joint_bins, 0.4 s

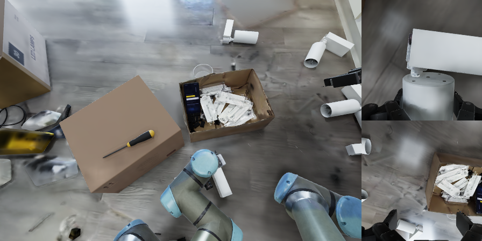R joints 45 -126 111 -94 -70 -42, 377 -365 410, 46 3 -89, -1 100 2, 88. L joints 30 -99 140 -130 -90 -157, 281 89 68, 0 0 -100, -99 -13 0, 69. Camera 215 137 862, 39 -5 -92, -31 -95 -8

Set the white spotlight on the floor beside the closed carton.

128 128 128 128 128 128 255 127 128 130 126 128 127 84
